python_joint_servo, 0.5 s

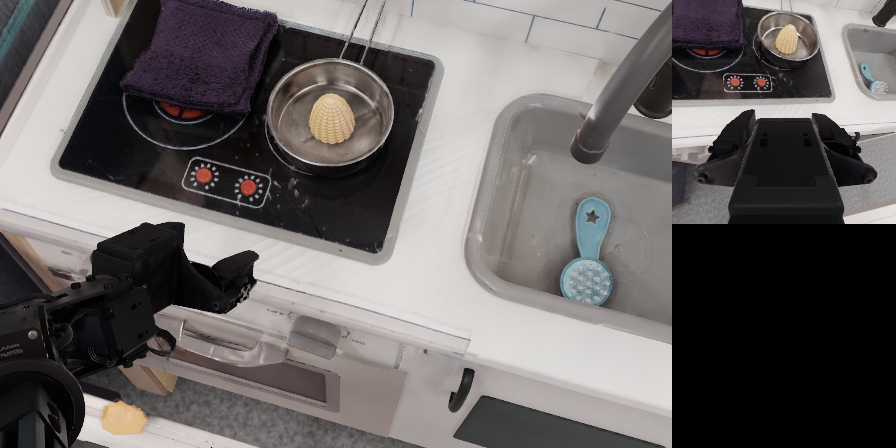R joints 52 -26 75 108 -46 -72, 173 42 138, 70 -24 -67, -11 -97 23, 55. Camera -1 -104 659, 39 12 -91, 30 -95 0
arm.servo_j([0.907, -0.452, 1.316, 1.889, -0.806, -1.256])
arm.gripper.move(0.055)

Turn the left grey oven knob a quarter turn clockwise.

arm.servo_j([1.354, -0.134, 1.103, 2.118, -1.037, -1.341])
arm.gripper.move(0.056)
